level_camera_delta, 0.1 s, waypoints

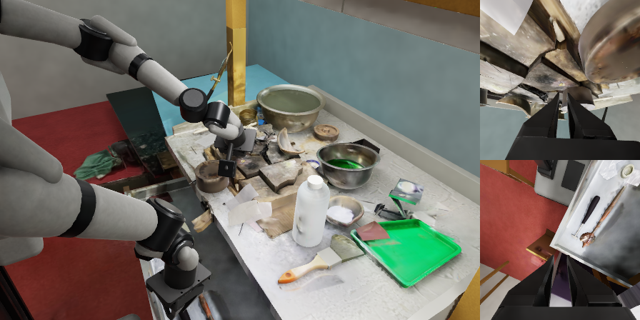R -123 624 398, -17 98 -10, 64 19 74, 22. L 2 559 837, 16 86 49, -96 3 27, 13. Camera 839, 0 57 82, 100 0 0

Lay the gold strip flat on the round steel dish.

R500499500500499499499 L504509505501502500502
